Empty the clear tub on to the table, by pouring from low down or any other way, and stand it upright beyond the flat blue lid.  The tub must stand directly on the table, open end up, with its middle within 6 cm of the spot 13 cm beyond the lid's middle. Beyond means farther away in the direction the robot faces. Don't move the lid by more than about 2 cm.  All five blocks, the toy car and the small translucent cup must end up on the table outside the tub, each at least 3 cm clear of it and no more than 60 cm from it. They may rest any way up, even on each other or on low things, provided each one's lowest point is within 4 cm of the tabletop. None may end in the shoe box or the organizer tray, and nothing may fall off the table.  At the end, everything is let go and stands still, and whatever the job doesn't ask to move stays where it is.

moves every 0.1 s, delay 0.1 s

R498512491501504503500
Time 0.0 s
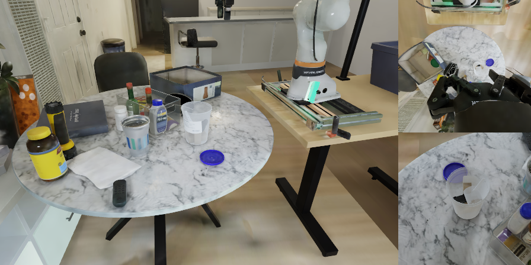C530 R525522493503600499518498402089e641437515

R496523482502508507500
R494534474503511510500
R494540469504513512495
R494541469504514513495
R494538473503514512500
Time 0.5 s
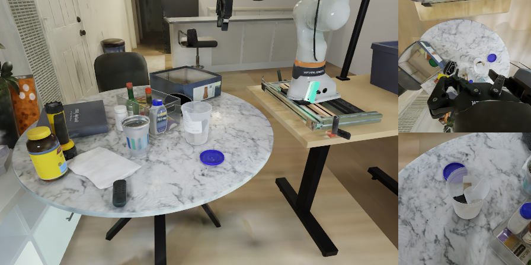C530 R523532484493600502507502400083e641437513

R493538476504514513495
R492538479504515514495
R491534484504514513500
R491535485505515513495
R489536484505516514495
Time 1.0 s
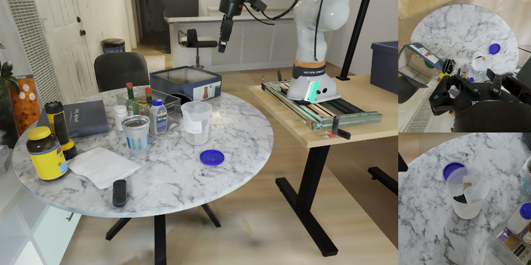C530 R522546474478597508490506401077e638437507

R490530487504514512500
R489534486504515513500
R488536486504516515500
R489528490503513512500
R490530489503514512491
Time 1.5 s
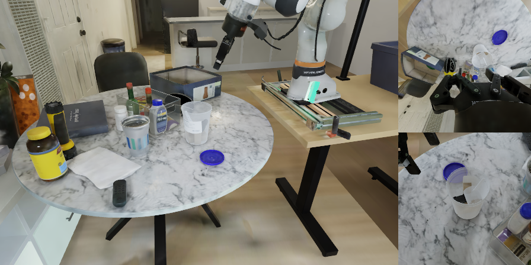C530 R519558468465592519471509405073e632437496

R489531489503516513491
R486534488504518516488
R485535486503519517500
R483533487503519518492
R482529490503519518500
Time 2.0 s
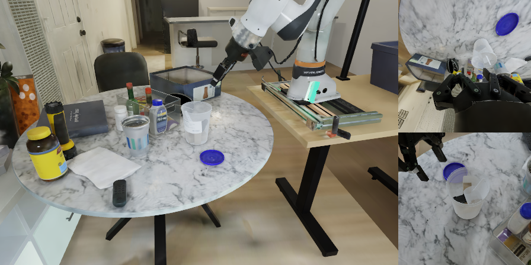C530 R518571465455583532450507414059e625440481

R483518494503514514500
R483514499504512515495
R483511503506511515495
R484511503506511515495
R485508504506509512500
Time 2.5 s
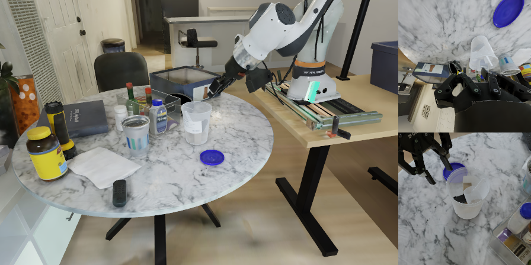C530 R516580462450576541436500423050e623447467

R485506504506508511495
R486505505505508510495
R487505505505509510500
R487506505505509510500
R487506505505509510500
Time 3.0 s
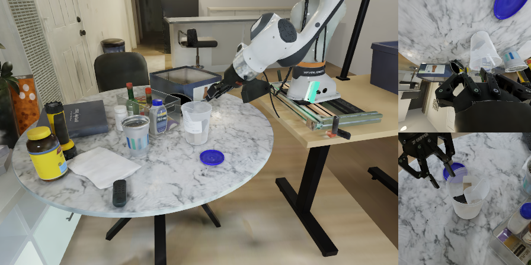C530 R514583463447570548429495430045e625455457

R488505504505507509500
R489503503505505507500
R490501503504504505500
R492499502503503504500
R492499502503503503500
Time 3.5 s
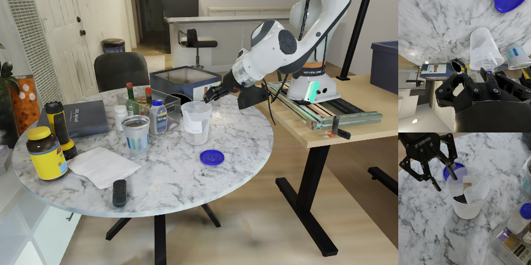C530 R513584464446566552427494432045e626459453

R493499501502502503500
R493499501502502503500
R494499501502502502500
R496500501
R497500500
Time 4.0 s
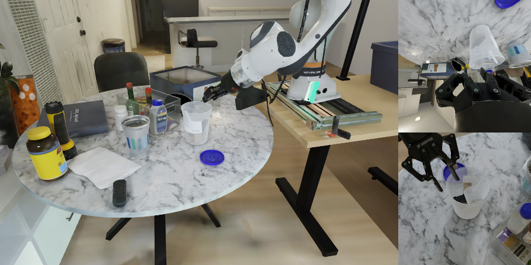C530 R511584464446565554426493433045e627461451

hold
hold
hold
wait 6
R498512507
R495525515
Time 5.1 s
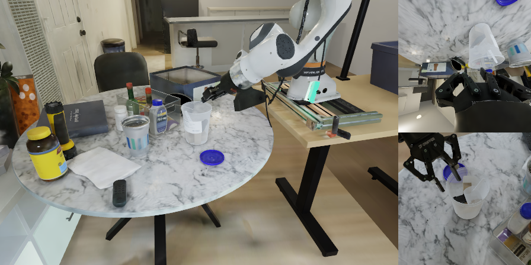C530 R511584465446564555426493434045e626463449

R492535521
R491530517
R492520512499498502460
R494510504499497502460
R497505498499497502460
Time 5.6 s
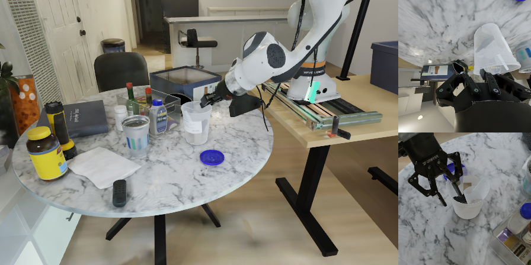C530 R509592471447564556424495435032e622467446

R498504497499498501468
R499503497499498501477
R499502498499498501487
R499502499499499501491
R500501500499499501492
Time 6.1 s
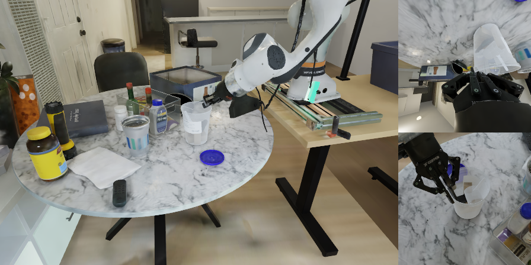C530 R509593470447564555425494434008e622468445

R500501500499499501492
hold
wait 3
R506495500493499495492
R511489501487499490492
R518483502482499485492
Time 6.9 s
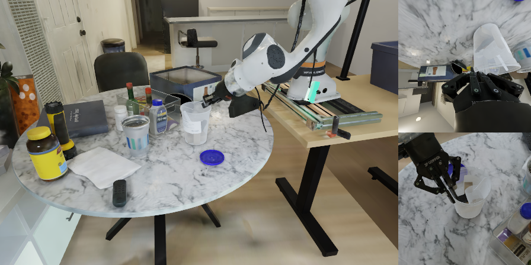C530 R508592470446567551426491434008e620463450

R525477504479500479492
R533477503477500476492
R539480501475499473492
R538491500481498477492
R536503499487498481492
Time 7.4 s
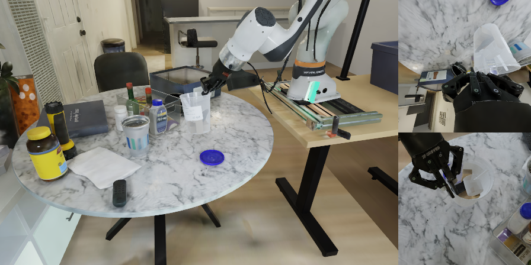C530 R510580471459585533423488437008e615448466

R532512499494497486492
R524511499498497490492
R517507502501497493492
R513505504502497495492
R509504503501498496492
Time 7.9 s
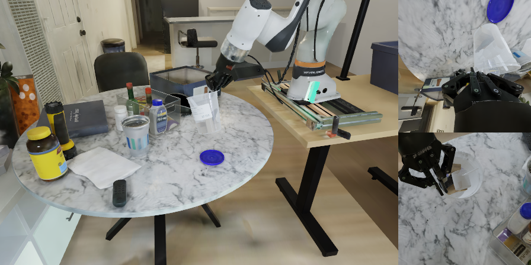C530 R516583470466589529423491436008e611441478

R506503503500499497492
R503501502
hold
hold
hold
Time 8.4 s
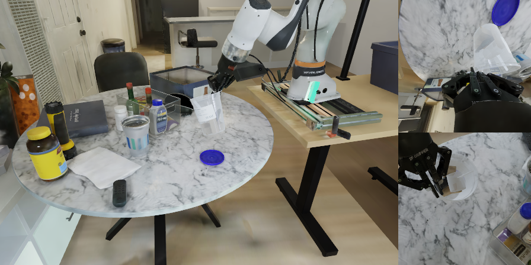C530 R518583471468590529424494436008e610440481

hold
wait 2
R504502502494502497492
R510505505487505493492
R516510505481507490492
R521516503475508486492
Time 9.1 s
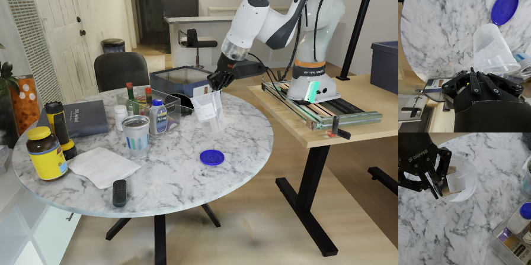C530 R519583474473594523421492440008e607439487

R524520498472509485492
R525522496472509485492
R523522495473508486492
R520521496474508488492
R517521497475508490492
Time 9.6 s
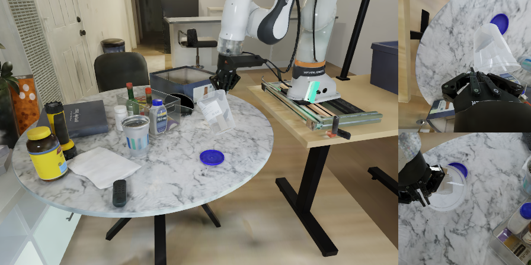C530 R528590474495600494413492452008e598437500

R515521499475509490492
R514523500475509489492
R513524499475510488492
R508524496475510488492
R504524495474511488492
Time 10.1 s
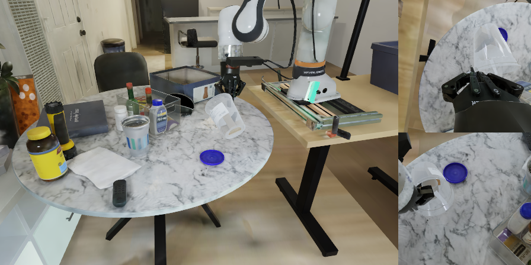C530 R537599475508594466407494463008e587440508

R502524494475511488492
R501524494475511489492
R499523495476510490492
R497521495477510491492
R493516497478508492492
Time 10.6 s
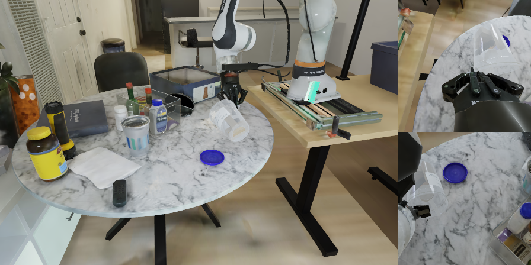C530 R541606474517581444404499471008e575447521

R490511499480506493492
R490506497481504495492
R491503495481503495492
R495501488481502495492
R498500483482502495492
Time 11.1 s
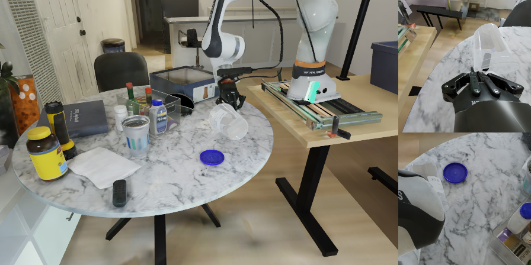C530 R541609473521565427403502474008e565457533

R500500478482502495492
R501500475482502495492
R499500482486502496492
R497497485487502497492
R497495487487502497492
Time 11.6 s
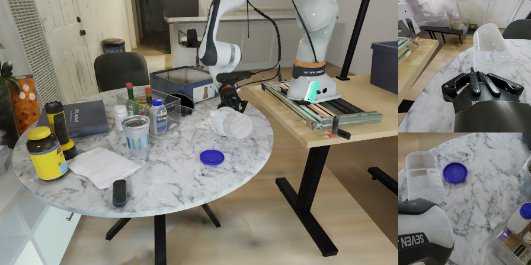C530 R543610465524550417404503474008e560465540

R496493489488502497492
R496486492487502496492
R496479495485503496492
R495481499488503497492
R494487502492503498492
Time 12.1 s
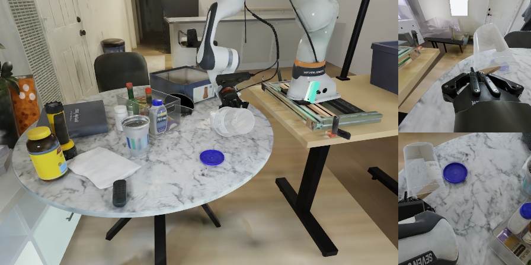C530 R544605460526535410404503474008e558469544

R494493503495502499492
R495495502497501499492
R495497502
R495497502
R496498503
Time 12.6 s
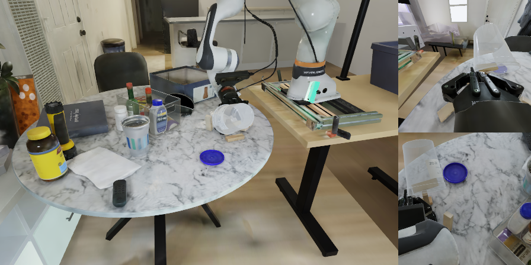C530 R543604460526533409404503474008e559470546

R497498502
R498499501
hold
hold
hold
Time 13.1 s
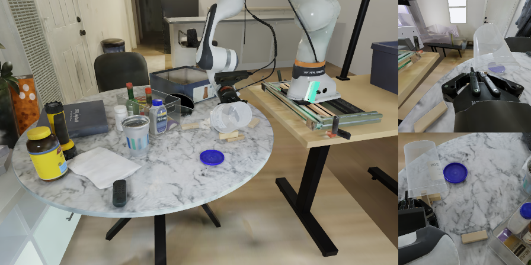C530 R542604461525531408403503475008e559471547

hold
hold
hold
hold
hold
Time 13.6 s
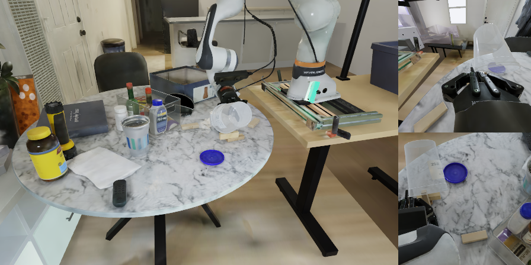C530 R542603461525531408403503475008e560470546

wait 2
R494480499504500503492
R488460497508499505492
R478449495515498509492
R474445495521497512492
R472450494525497515492
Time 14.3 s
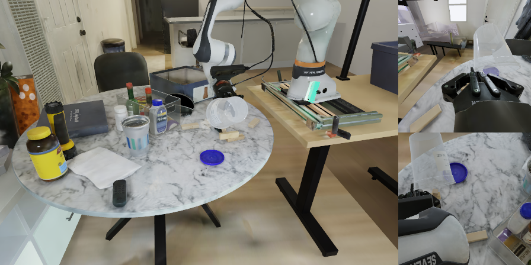C530 R534593458524538411404499473008e565462540

R471459493528497516492
R470471492529497516492
R468478490528497516492
R476486493521499513492
R472489492520499513492
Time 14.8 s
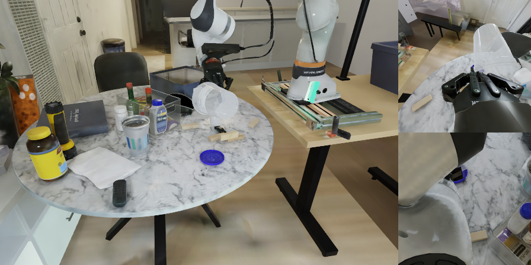C530 R522581452520566427407491466008e578445520

R466492492521499514492
R460494490523498515492
R458494485523497516492
R460496483523497517492
R461498483523497517492
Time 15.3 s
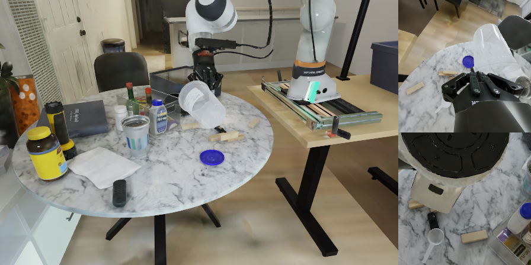C530 R509579448510585449410486459008e582442510

R464502485522497517492
R466505486521497517492
R468508486520497516492
R471511485520497515492
R473513485520497515492
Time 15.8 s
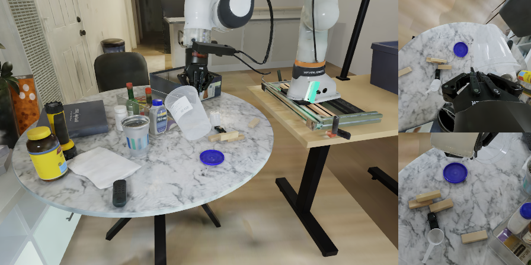C530 R498580443493597477416482449008e580443503

R475513484519497515492
R478514483519496515492
R480514483519496515492
R483514484520496515492
R485515486522496514492
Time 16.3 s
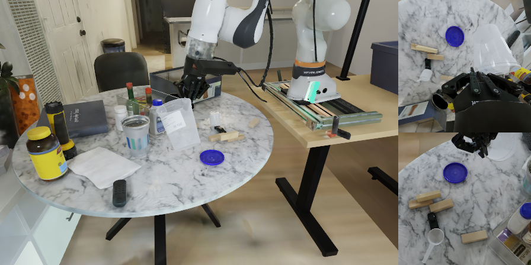C530 R492584438473596502423480440008e577447493

R487514487522496514492
R488513487523496514492
R490513487523496514492
R492514487523495514492
R494514486523495514492
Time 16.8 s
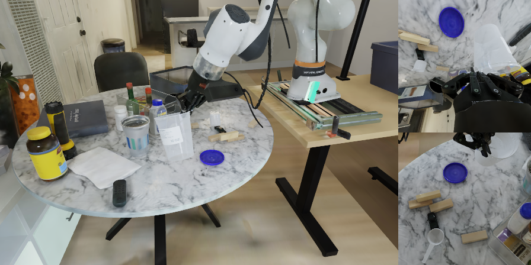C530 R490587434456585527429485432008e576452481

R496515487523495514492
R497517487523495514492
R498519487522495513492
R498516490516496509532
R497512494510497504532
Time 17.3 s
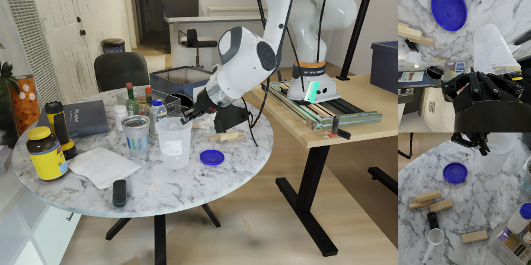C530 R491592430440566544434490425008e576459469

R495507498506498501531
R494503501504499499522
R496502501503499499513
R499503500503498498500
R502504500503498498500
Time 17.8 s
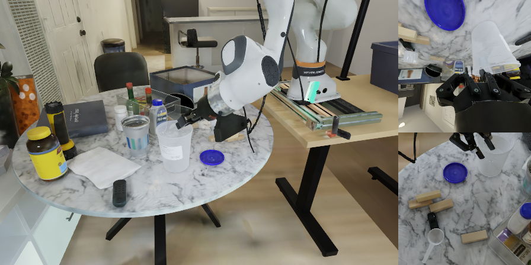C530 R489593430438564546435491425040e575463465

R502503499503498498500
R502502499
hold
hold
hold
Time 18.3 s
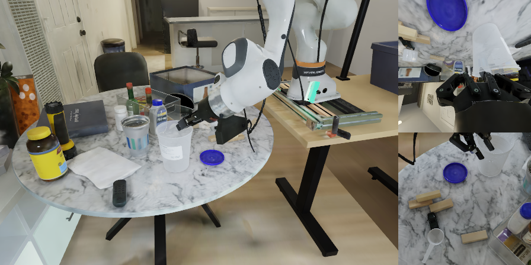C530 R489593429438563546436493423040e576463464

hold
R508483496500501499524
R515466490500501499524
R522446483499501500540
R529431478499500500537
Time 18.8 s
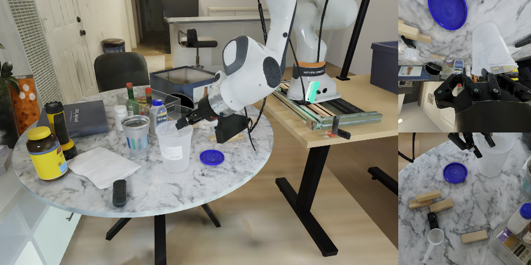C530 R491589427439563547435494424061e577461465

R524444485499500500528
R519463495499500500519
R512483506499500499509
R509496511
R507499511
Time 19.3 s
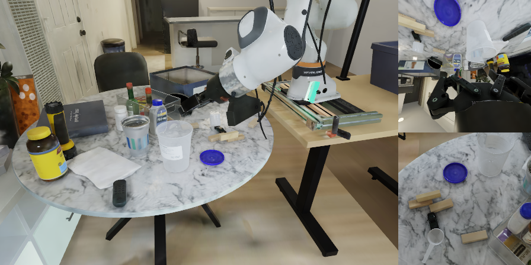C530 R495575421438563547436493424089e583455468

R506498510
R505497508
R504496505
R503497501
R502499498
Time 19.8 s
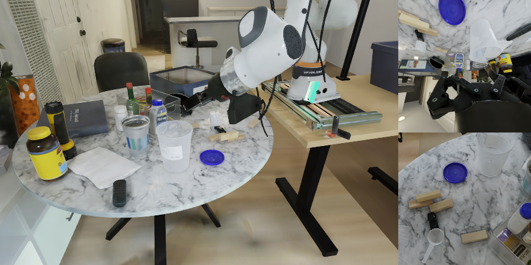C530 R497574424439563547435494424089e584454470

R501501497
R500503497
R499504498
R499503498
R498503499
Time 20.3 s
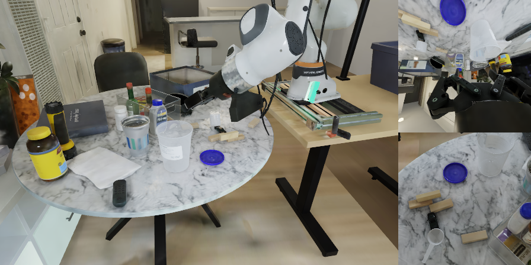C530 R497574424439564547436494424089e584453470

R499502499
R499502499
R499502499
R499502499
R499502499
R499502499
R499502499
R499501499
R499501499
